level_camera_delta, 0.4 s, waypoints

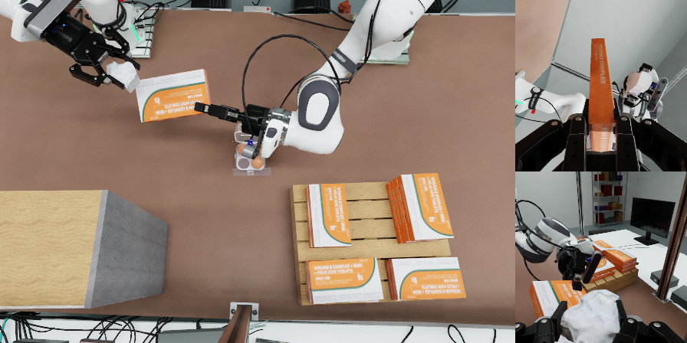R -289 594 426, 82 34 -46, -49 0 -87, 56. L -140 692 401, -97 -3 25, -9 -90 -43, 26. Camera 1040, 0 95 32, 100 0 0

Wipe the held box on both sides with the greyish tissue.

R501480516500460499461 L500511500599501473474
